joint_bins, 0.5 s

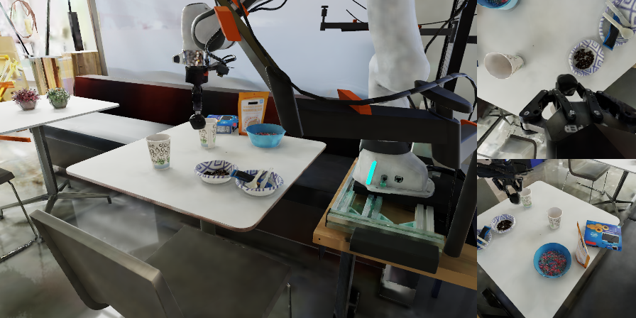R joints 20 14 -8 -117 3 133 -26, 581 126 190, 2 0 -100, -58 81 -1, 49. Camera -62 979 464, 46 -81 -38, -87 -49 0

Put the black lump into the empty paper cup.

131 161 128 178 133 109 160 26
